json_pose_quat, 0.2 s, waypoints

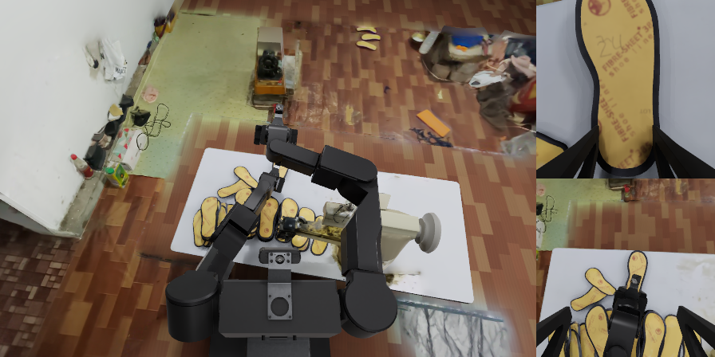R 595 -3 377, 55 0 -84, -9 -99 -6, 99. L 602 -14 33, 44 -17 -88, -36 -93 1, 49. Camera -120 41 1312, 50 -2 -86, 0 -100 2
{"right": {"position": [0.595, -0.003, 0.377], "rotation": [0.014, -0.957, 0.053, -0.286], "gripper": 0.099}, "left": {"position": [0.602, -0.014, 0.033], "rotation": [0.048, 0.955, -0.174, 0.237], "gripper": 0.049}}

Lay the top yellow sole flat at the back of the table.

{"right": {"position": [0.594, -0.003, 0.376], "rotation": [0.014, -0.958, 0.053, -0.283], "gripper": 0.100}, "left": {"position": [0.603, -0.018, 0.025], "rotation": [0.053, 0.955, -0.176, 0.232], "gripper": 0.038}}
